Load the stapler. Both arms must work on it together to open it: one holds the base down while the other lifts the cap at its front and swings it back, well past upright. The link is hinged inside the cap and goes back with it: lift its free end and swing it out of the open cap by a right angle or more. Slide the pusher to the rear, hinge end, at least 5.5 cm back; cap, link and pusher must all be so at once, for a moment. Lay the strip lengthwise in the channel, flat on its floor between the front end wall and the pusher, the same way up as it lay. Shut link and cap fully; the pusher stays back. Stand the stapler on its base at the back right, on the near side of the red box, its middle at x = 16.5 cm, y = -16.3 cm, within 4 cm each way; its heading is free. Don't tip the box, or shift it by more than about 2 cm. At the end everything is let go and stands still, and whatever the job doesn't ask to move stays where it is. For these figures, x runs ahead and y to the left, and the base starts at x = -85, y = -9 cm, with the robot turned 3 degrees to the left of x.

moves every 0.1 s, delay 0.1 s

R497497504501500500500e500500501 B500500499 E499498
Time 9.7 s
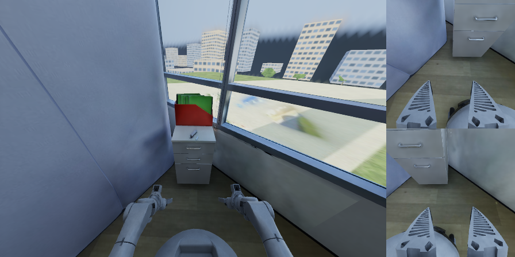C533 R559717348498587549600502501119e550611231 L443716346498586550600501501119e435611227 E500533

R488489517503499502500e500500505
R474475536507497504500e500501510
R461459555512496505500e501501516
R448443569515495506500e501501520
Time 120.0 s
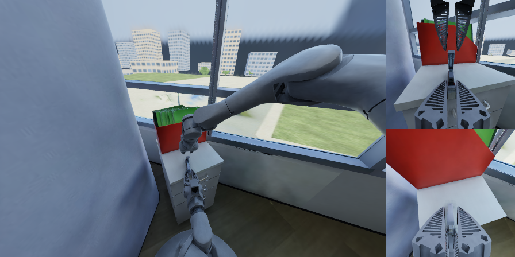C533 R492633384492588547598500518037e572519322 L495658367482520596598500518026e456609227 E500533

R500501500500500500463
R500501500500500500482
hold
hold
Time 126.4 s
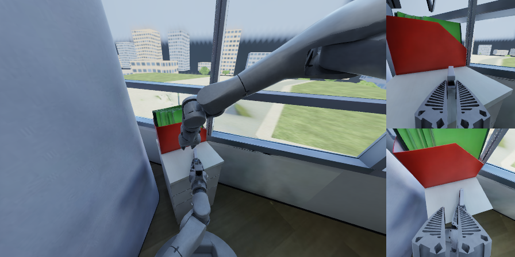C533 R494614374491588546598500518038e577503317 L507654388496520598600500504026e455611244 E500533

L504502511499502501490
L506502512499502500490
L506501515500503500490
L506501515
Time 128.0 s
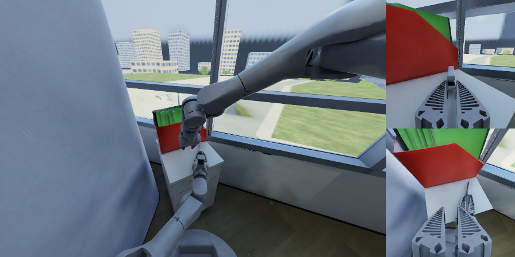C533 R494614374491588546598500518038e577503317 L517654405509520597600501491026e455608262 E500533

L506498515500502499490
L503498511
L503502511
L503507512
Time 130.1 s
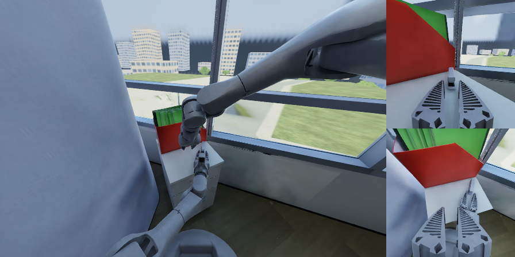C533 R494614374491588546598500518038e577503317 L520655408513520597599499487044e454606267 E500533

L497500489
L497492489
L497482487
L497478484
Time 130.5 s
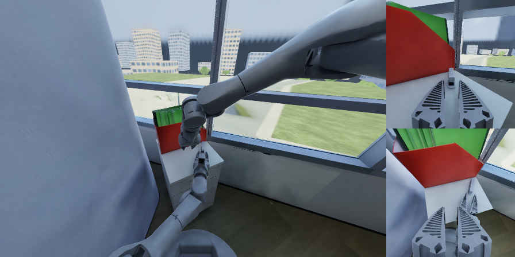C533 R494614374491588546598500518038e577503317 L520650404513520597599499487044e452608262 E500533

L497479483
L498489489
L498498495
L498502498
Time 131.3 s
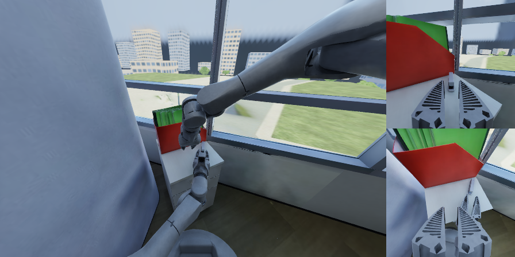C533 R494614374491588546598500518038e577503317 L519644400512520597599499487044e449609256 E500533

hold
hold
hold
hold
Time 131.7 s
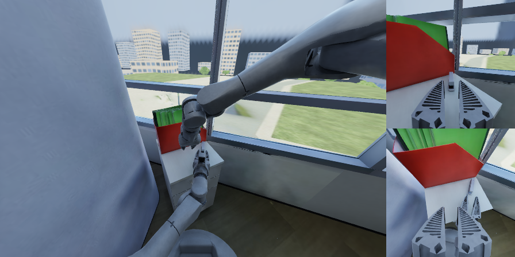C533 R494614374491588546598500518038e577503317 L519644399512520597599500488044e449609256 E500533

hold
hold
hold
hold
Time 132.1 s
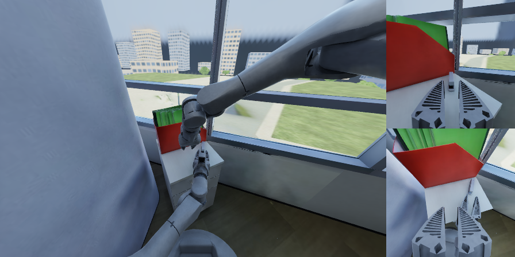C533 R494614374491588546598500518038e577503317 L519644399512520597599500488044e449609256 E500533

done
